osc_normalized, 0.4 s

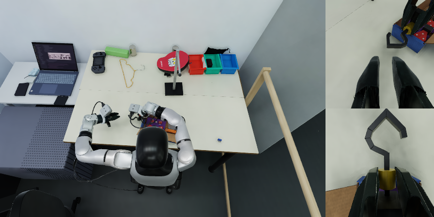R 308 118 81, 8 45 -89, 98 -20 -1, 20. L 297 240 128, 49 -71 -50, -82 -58 2, 14. Camera -186 -34 1072, 49 1 -87, 3 -100 1

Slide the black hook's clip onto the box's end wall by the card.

[0.010, 0.059, -0.036, 0.023, -0.012, -0.012, 0.85, 0.000, 0.000, 0.000, 0.000, 0.000, 0.000, 0.65]
